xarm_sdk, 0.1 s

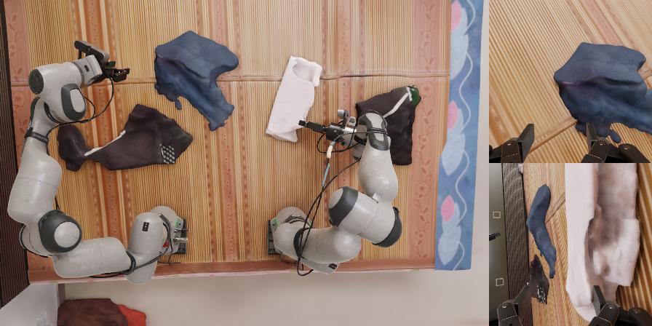R 442 -311 93, 24 88 -41, -11 -39 -91, 74. L 641 396 222, 25 -44 -86, -43 -85 31, 64. Camera 460 -15 1603, -12 -4 -99, 1 -100 4
right.set_servo_cartesian([441.7, -311.4, 93.4, -114.1, 0.0, -15.2])
right.set_gripper_position(709)
left.set_servo_cartesian([640.6, 395.8, 222.0, 160.2, -23.5, -18.8])
left.set_gripper_position(613)

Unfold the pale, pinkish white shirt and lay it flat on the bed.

right.set_servo_cartesian([447.7, -312.5, 96.2, -111.6, 0.5, -14.8])
right.set_gripper_position(708)
left.set_servo_cartesian([640.9, 396.0, 222.2, 160.2, -23.6, -18.7])
left.set_gripper_position(609)
